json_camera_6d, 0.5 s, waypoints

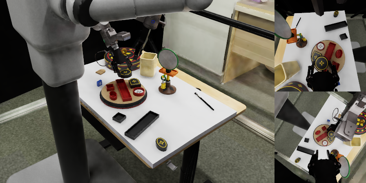R 2 -156 1216, -30 75 58, 32 -50 81, 37. L -59 -95 1380, 42 90 9, -76 40 -52, 61. Camera 783, 0 -83 -55
{"right": {"position": [0.002, -0.156, 1.216], "rotation": [-0.896, -0.434, 0.091, 0.322, -0.495, 0.807], "gripper": 0.037}, "left": {"position": [-0.059, -0.095, 1.380], "rotation": [0.507, -0.144, -0.850, -0.755, 0.401, -0.518], "gripper": 0.061}}

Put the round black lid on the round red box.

{"right": {"position": [0.146, -0.154, 1.215], "rotation": [-0.757, -0.574, 0.313, 0.602, -0.424, 0.677], "gripper": 0.036}, "left": {"position": [-0.010, -0.057, 1.337], "rotation": [0.509, -0.204, -0.836, -0.714, 0.443, -0.543], "gripper": 0.020}}
